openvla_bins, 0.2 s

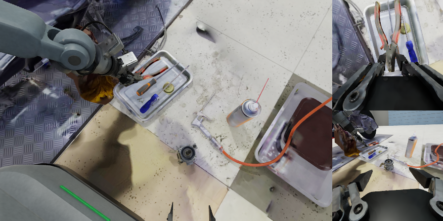R 70 263 518, 7 -74 67, 100 8 -1, 101. L -124 -124 724, 33 8 94, 51 83 -25, 27. Camera 750, 1 -29 -96

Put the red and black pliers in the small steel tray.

128 128 128 128 128 128 255 136 111 141 127 125 117 0
